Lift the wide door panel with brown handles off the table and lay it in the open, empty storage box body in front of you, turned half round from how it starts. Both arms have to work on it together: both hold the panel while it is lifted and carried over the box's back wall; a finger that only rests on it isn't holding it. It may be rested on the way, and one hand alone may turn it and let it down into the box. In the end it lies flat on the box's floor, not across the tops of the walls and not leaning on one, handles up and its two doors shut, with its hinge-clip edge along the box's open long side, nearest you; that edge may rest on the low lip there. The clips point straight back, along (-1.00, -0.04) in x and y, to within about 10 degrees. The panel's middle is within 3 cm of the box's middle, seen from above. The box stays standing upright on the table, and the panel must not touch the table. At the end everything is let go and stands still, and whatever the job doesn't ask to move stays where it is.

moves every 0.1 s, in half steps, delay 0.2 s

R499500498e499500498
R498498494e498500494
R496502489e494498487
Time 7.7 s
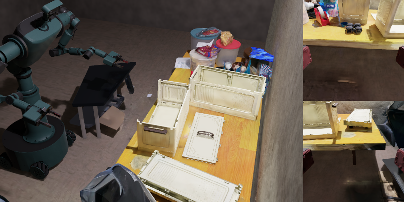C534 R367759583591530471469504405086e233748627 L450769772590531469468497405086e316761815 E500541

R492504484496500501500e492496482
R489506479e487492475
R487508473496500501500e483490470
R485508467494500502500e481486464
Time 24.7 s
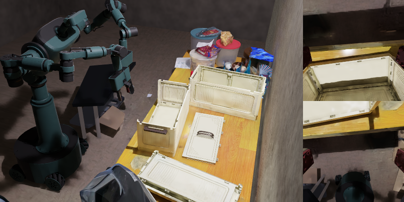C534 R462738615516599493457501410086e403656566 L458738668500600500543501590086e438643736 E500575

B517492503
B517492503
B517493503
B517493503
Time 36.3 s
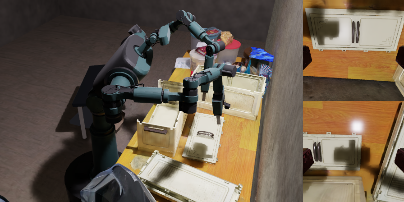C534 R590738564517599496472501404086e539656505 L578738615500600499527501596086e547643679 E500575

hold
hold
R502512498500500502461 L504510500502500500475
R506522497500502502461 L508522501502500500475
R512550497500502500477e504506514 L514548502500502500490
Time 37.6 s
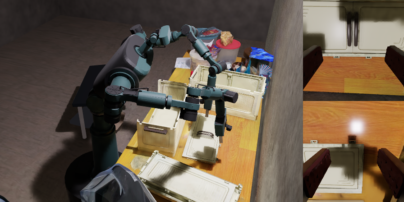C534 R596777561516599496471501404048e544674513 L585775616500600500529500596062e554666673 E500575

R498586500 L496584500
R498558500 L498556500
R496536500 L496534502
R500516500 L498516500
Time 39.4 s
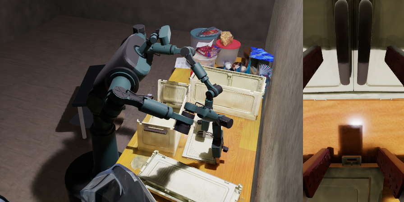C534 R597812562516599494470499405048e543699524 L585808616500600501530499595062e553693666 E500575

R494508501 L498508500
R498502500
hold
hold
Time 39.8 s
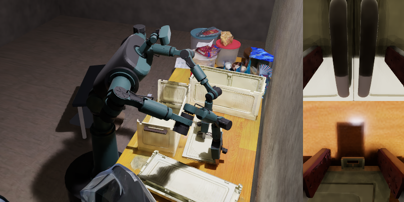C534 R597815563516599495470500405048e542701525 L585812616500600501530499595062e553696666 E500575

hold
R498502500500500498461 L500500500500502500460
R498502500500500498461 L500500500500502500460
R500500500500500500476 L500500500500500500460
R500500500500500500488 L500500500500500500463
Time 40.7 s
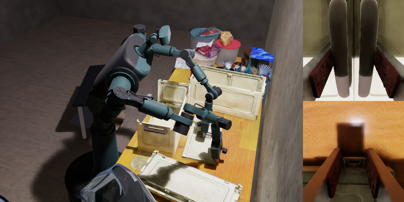C534 R597815563517598494470500405022e542701524 L585812616500600501530499595037e553696666 E500575

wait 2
R500492500 L500492500
R500484500 L500484500
R500464500 L500464500
R500446500 L500444500
R502424500 L504422500
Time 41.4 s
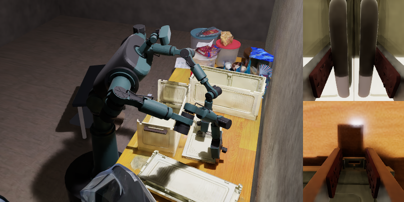C534 R596812563517598495470500405022e543698523 L584809616500600501530499595037e553693666 E500575

R502408500 L504408500
R504402498 L506400501
R504398498 L506398501
R502398500 L504398500
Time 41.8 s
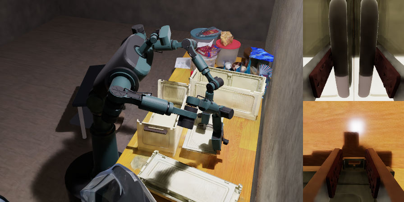C534 R596795563517598495470500405022e545686519 L584792616500600501530499595037e555679669 E500575

R502400500 L504398500
R502400500 L502398502
R502398500 L500398502
R484404504e479422494 L485402506
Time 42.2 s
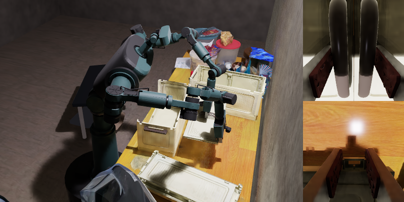C534 R596774563516599495470500405022e544670515 L584771616500600501531499595037e554663673 E500575

R467408510e475418497 L469406510
R443430516 L443430516
R424452523 L424452525
R415476528 L413476528500500498490
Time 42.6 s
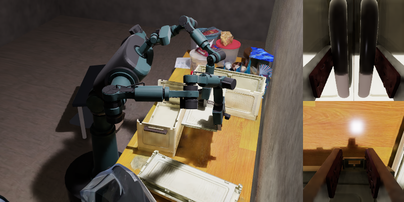C534 R591754565517598495470500405022e540655513 L578751618500600501530499595037e550648678 E500575

R411494528 L411492528
R410500526 L409498528500500500490
R411500528500498500490 L409500528
R409502528 L409502528500498500490
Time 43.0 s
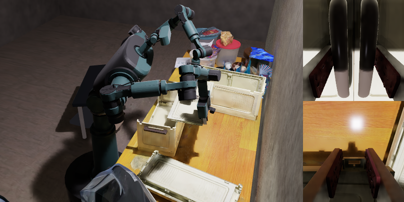C534 R571750571516599495470500405022e536645514 L559747624500600501529499596037e544636683 E500575

R409502528 L409502528
R411502528500498500490 L408502526
R413502528 L410502526
R428502522 L428500524
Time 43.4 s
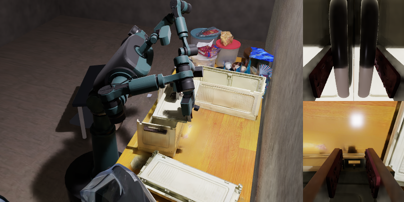C534 R551751577516599495471500404022e531639520 L538748630500600501528499596037e537628685 E500575

R442502517 L442500519
R461500512 L461500510
R477500509 L479500506
R490500503 L490500503
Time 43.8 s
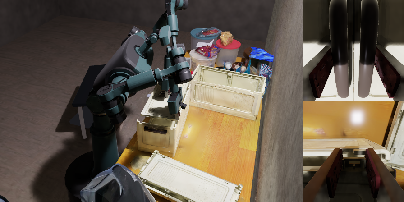C534 R536751582516599496471500404022e528635527 L523748634500600501528499596037e531623684 E500575

hold
hold
hold
R500498500500498500526
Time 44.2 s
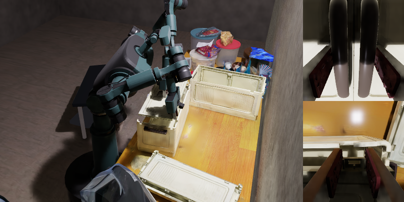C534 R534751582516599495471500404022e527634529 L521748635500600501528499596037e530622683 E500575

R500498500500498500526
R500500500500500498515
hold
hold
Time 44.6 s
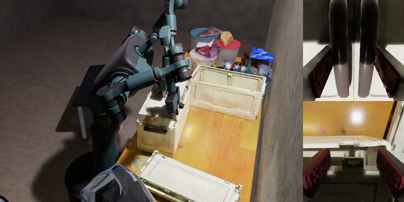C534 R534751582516599495471500404047e527634529 L521748635500600501528499596037e530622683 E500575

hold
R506490497 L500500500498504500490
R509482495 L500500500500508500490
R518468480 L500500500500516500490
R524454465 L500500500498526500490
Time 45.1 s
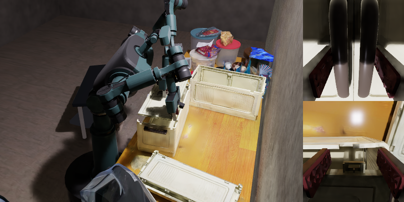C534 R535750582516599495472500404047e526633527 L521748635500600501530499595037e530622684 E500575

R515460438 L500500500500538500490
R505470417 L500500500500546500490
R500474409 L500500500498554500490
R498476410 L500500500498562500490
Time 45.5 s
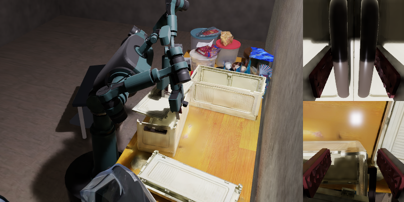C534 R538742572516599496472500404047e524629515 L521749636500600501552499586037e533624685 E500575

R499480420 L500500500500572500490
R500482430 L500500498500580500490
R499488452 L500500498498582500490
R499492472 L500500500498582500490
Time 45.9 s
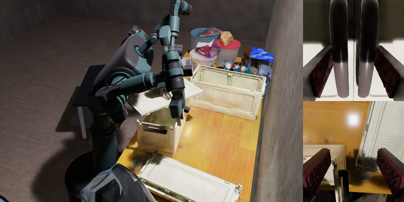C534 R538738554516599495472500404047e519625498 L521749636500600501588499548037e539629688 E500575

R501496488 L498500500500582500490
L498500500500584500490
L500500498500584500490
L500500498500582500490
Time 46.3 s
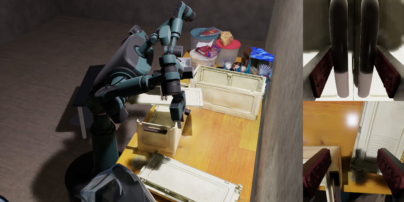C534 R538736548517599496471500404047e516625491 L521749636500600500599500484037e546636691 E500575

L500502500500582500490
L500502500500582500490
L500502500500582500490
L500504498500580500490
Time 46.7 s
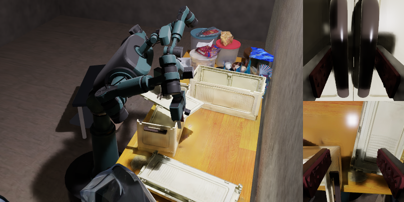C534 R538736548517599495471500404047e516625491 L521749636500600501561500421037e552645693 E500575

L500504498498572500490
L500504500498566500490
L500504500500556500490
L498502498500546500490
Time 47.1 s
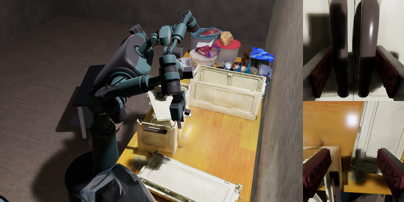C534 R538736548517599495471500404047e516625491 L521749635500600500514500401037e555650694 E500575

L500502498500538500490
L500502500500530500490
L500500500500520500490
L500500500500512500490
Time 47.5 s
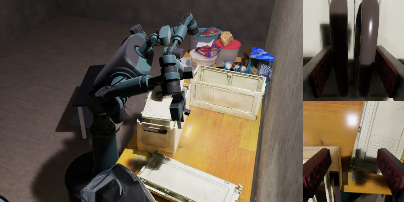C534 R538736548517599495471500404047e516625491 L521750635500600500480500402037e557654695 E500575

hold
hold
hold
hold
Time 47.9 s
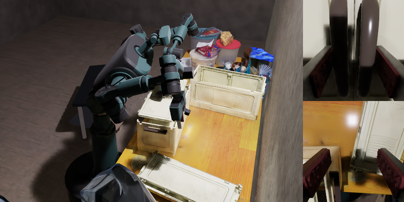C534 R538736548517599495471500404047e516625491 L521750635500600500473500404037e557655695 E500575

L504504500
L506510497
L504522498
L504532498
L502538500
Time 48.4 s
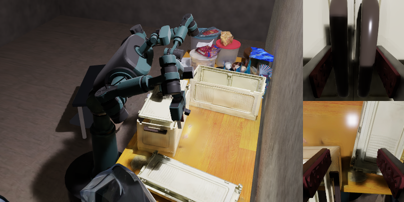C534 R538736548517599495471500404047e516625491 L522752635500600500473500404037e557656694 E500575

L500542500
L500560500
L500580500
L500586500
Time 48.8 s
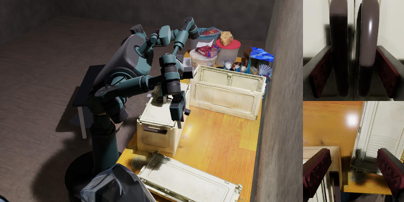C534 R538736548517599495471500404047e516625491 L523761635500600500473500404037e559661692 E500575

L500584500
L500584500
L498584498
L498584498
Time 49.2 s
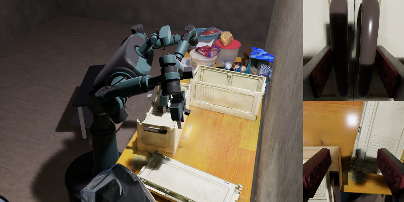C534 R538736548517599495471500404047e516625491 L523780635500600500473500404037e560671686 E500575

L500584500
L500566500
L498546500
L498534500
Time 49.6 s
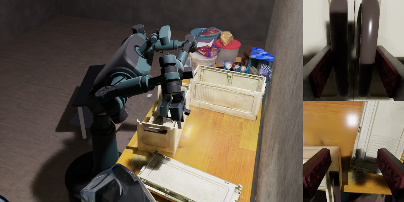C534 R538736548517599495471500404047e516625491 L523797635500600500473500404037e560682681 E500575

L498528500
L498520500
L500514500
L500506500
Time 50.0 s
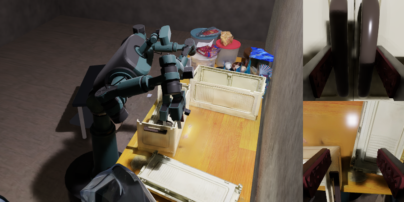C534 R538736548517599495471500404047e516625491 L523805635500600500473500404037e559688679 E500575

hold
hold
hold
L500500500500498500525
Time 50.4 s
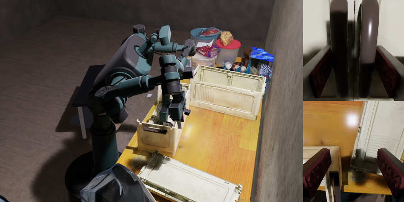C534 R538736548517599495471500404047e516625491 L523806635500600500473500404037e559689679 E500575

L502500500500498500525
L500498500500500500518
hold
hold
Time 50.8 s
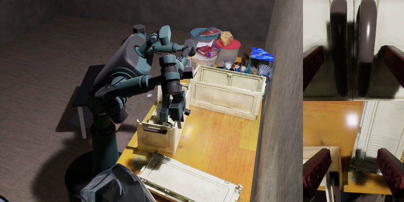C534 R538736548517599495471500404047e516625491 L523806635500600500473500404061e559688679 E500575

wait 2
L502486500
L500472500
L500438500
L502408502
L507388511
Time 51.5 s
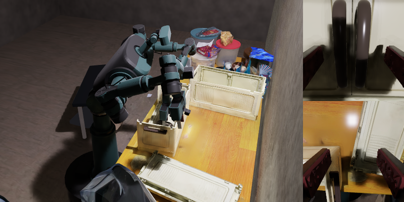C534 R538736548517599495471500404047e516625491 L523801634500600500473500404061e559685680 E500575

L510376521
L514374533
L514376539
L514390535
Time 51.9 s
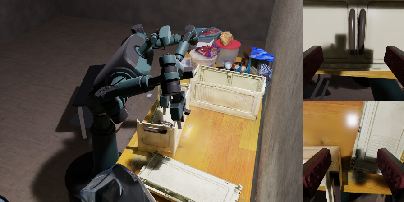C534 R538736548517599495471500404047e516625491 L524777638499600500473500404061e560668689 E500575

L512404533
L509434523
L505460511
L503482506
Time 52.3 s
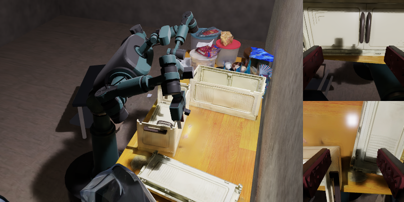C534 R538736548517599495471500404047e516625491 L526755645500600500473500404061e558655704 E500575

L500496502
hold
hold
hold
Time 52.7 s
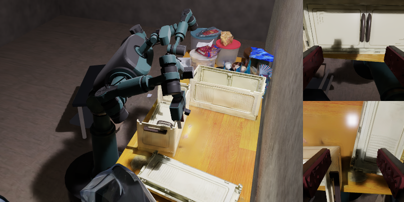C534 R538736548517599495471500404047e516625491 L526751646500600500473500404061e557652707 E500575

hold
hold
hold
hold
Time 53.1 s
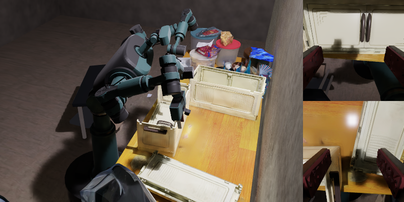C534 R538736548517599495471500404047e516625491 L526751646500600500473500404061e557652707 E500575

hold
hold
hold
hold
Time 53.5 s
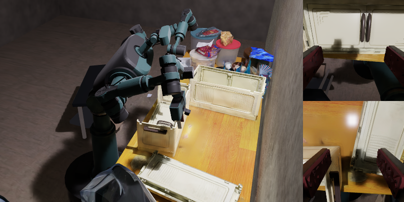C534 R538736548517599495471500404047e516625491 L526751646500600500473500404061e557652707 E500575

hold
hold
hold
hold
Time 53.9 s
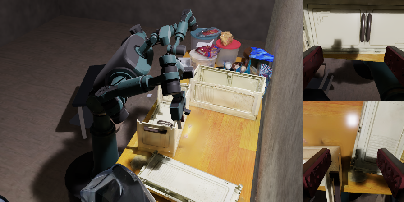C534 R538736548517599495471500404047e516625491 L526751646500600500473500404061e557652707 E500575

done
